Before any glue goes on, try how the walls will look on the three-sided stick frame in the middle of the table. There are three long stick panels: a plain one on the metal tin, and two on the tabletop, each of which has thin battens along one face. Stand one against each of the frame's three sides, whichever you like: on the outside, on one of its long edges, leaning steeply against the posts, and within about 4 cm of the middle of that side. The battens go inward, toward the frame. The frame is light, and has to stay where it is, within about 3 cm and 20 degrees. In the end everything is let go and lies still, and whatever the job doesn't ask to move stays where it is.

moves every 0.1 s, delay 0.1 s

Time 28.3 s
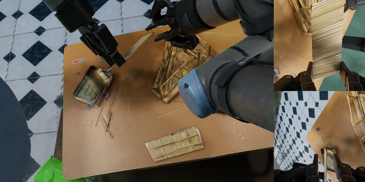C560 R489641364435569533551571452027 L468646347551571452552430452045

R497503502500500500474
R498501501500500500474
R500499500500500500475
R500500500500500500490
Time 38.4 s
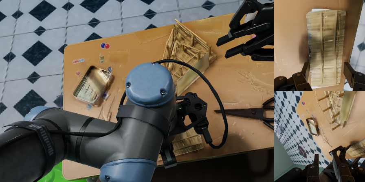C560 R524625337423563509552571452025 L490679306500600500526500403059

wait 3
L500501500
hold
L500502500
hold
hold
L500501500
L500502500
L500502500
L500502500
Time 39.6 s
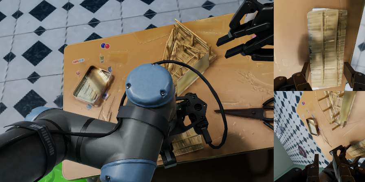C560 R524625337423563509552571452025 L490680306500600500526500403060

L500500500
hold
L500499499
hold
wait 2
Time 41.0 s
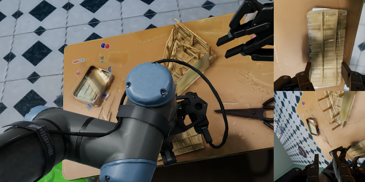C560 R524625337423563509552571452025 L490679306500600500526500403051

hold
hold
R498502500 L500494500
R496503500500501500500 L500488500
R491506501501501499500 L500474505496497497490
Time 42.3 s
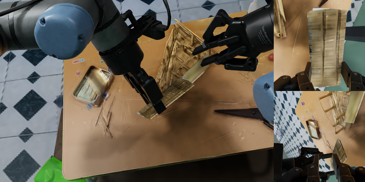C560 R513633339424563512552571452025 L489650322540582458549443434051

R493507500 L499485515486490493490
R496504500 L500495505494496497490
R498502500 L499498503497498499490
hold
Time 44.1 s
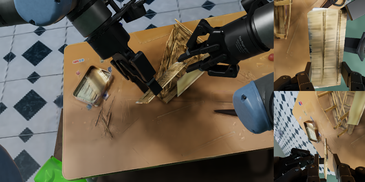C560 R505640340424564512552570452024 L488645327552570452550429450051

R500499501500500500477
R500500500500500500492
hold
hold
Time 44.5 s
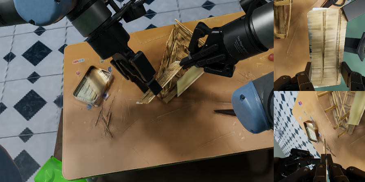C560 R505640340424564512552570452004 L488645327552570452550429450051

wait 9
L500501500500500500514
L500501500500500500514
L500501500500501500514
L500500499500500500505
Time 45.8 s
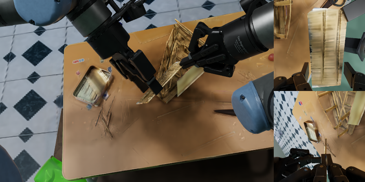C560 R505640340424564512552570452003 L488645327552571452550429450062

L501500500
hold
hold
hold
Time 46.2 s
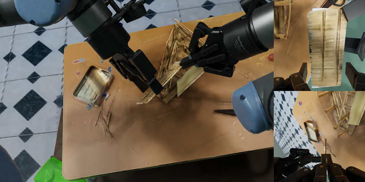C560 R505640340424564512552570452003 L488645327552571452550429450065

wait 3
L498497502
L495494504
R499500501499504500498 L486487509
R498500502497508501498 L478482512
R494499505494517503498 L463477513
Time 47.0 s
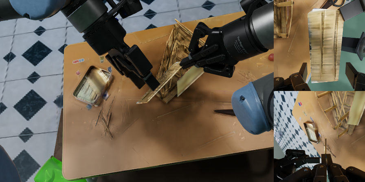C560 R505640340425564513551570450003 L485642329552570452550429450065

R492499507491524505498 L452475511
R489501509488533507498 L441475508
R488502510486538508498 L438476506
R487502510485541508498 L443480504
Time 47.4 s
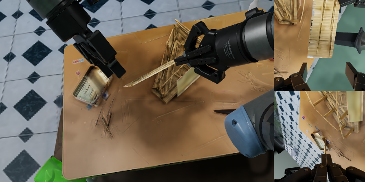C560 R502640343428563530526565428002 L467633332552570452550429451065

R487501510485541508498 L449483503
R488500510485540508498 L465488502
R488500510486540509498 L475491501
R488501510486540509498 L489495500
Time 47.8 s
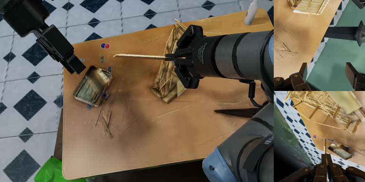C560 R497641346444565551479549415002 L451628332552570452550429451065

R488501510486541508498 L494497500
R488500510485540508498
R488499509486539508498
R488499509486539509498
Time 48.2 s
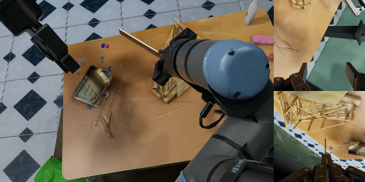C560 R493642350468572562434529431002 L449627332552570452550429451065

R487500509486540508498
R487500509486541509498
R487501508486541508498
R488501508485540508498
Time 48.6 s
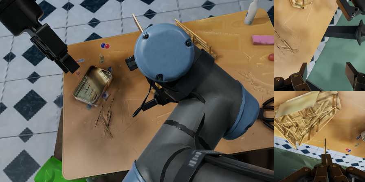C560 R489643353492581558405512470002 L449627332552570452550429450065

R487501508485540508498
R488502507487536508498
R490502507489533507498
R494502505492522505498
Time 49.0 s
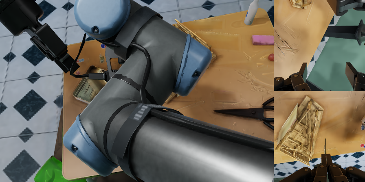C560 R484643355509591542401502517002 L449627332552570452550429450065

R496501504494515503498
R498501501497506501498
R499500501499503501498
hold
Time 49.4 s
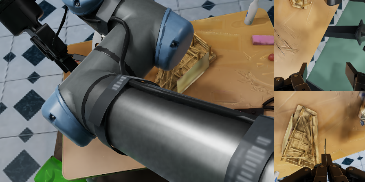C560 R483644356512594533406500534002 L449627332552570452550429450065

hold
hold
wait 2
R500504501501500503498
R500510501502500505498
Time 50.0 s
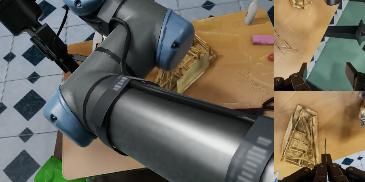C560 R483644356511594533406499534002 L449627332552570452550429450065

R501525500505500511498
R502535499507500516498
R503538499506500516498
R503534499504500512498
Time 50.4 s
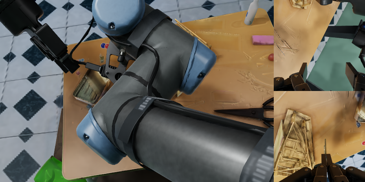C560 R483653356497592539407483534002 L449627332552571452550429450065

R505525498502500506498
R508518497
R511509496
R512507496
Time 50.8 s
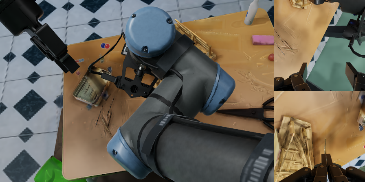C560 R485661356489590542409474533002 L449627332552571452550429450065

R510505496
R507504497
R504504498
R502503499
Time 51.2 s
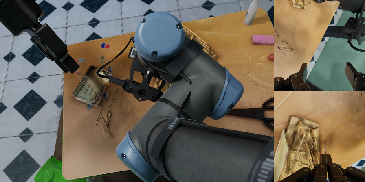C560 R488663354490590541409474533002 L449627332552571452550429450065

hold
hold
hold
hold
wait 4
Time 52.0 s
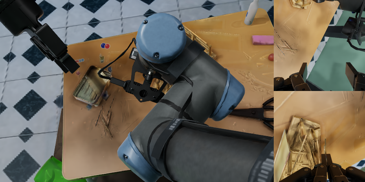C560 R489663354490590541409474533002 L449627332552571452550429450065

R500501500500500500514
R500502499500500500508
R500500499500500499508
R500497499
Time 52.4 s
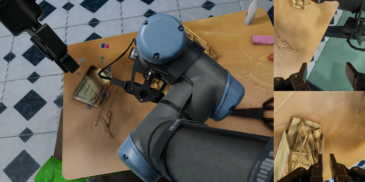C560 R489664354490590541409475533012 L449627332552571452550429450065

R500489500
R499482501
R496472502
R494467503
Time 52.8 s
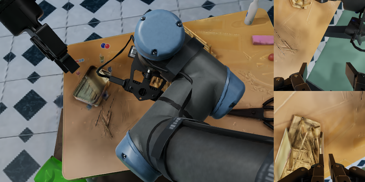C560 R489660354491591541409476533010 L449627332552571452550429450065

R494456501
R496450498
R505448491
R513451487
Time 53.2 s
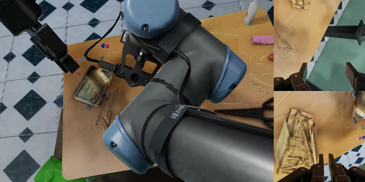C560 R488645354491591541409476533010 L449627332552571452550429450065

R514464487
R511476490
R505490495
R503495498
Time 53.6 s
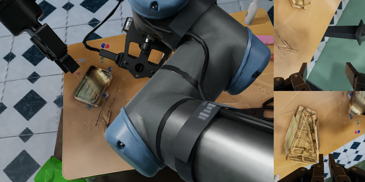C560 R492633350490591541409475533010 L449627332552571452550429450065

hold
hold
hold
hold
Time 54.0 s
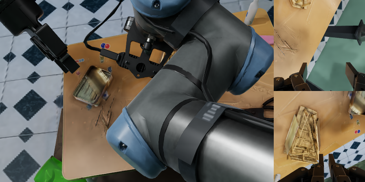C560 R492633349490591541409475533010 L449627332552571452550429450065

hold
hold
hold
hold
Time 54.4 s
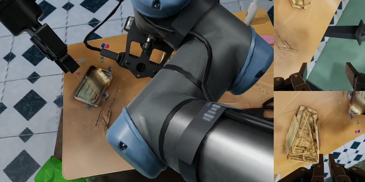C560 R492633349490591541409475533010 L449627332552571452550429450065

hold
hold
hold
hold
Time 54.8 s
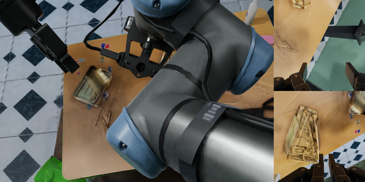C560 R492632349490591541409475533010 L449627332552571452550429450065

done
